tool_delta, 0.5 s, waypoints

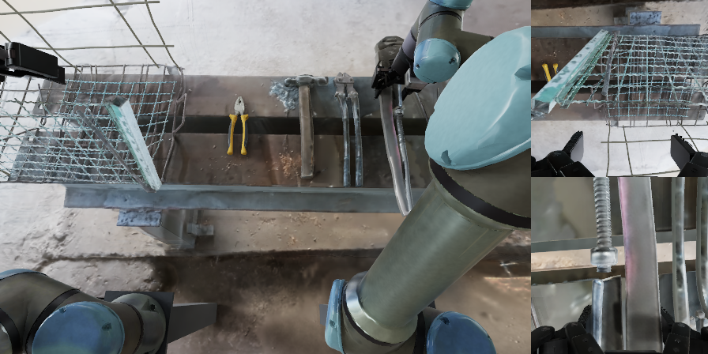R 346 700 534, -3 100 0, -99 -3 11, 67. L -351 350 308, 2 89 45, -100 0 4, 88. Camera 763, -1 93 38, 100 1 0

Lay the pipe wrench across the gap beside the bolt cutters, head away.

R499507502500500495461 L500500500500500500501
